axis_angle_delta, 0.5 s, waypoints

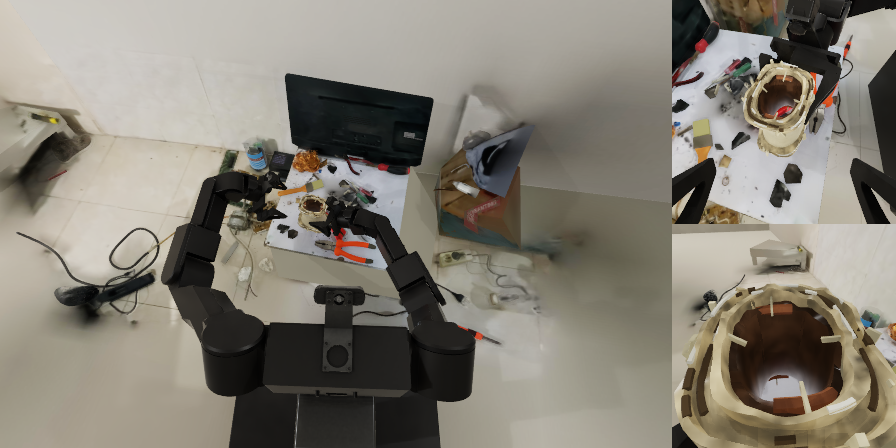R 524 85 110, 30 90 -32, 95 -32 0, 71. L 511 184 206, 11 -76 -64, -99 -9 -6, 99. Camera -149 3 1249, 49 1 -87, 3 -100 1

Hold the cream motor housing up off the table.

right position: -0.5 2.5 -0.2; rotation: 0.11 0.08 0.99 6.5; gripper: 3.1
left position: 0.9 -0.7 0.2; rotation: 0.18 0.29 -0.94 8.0
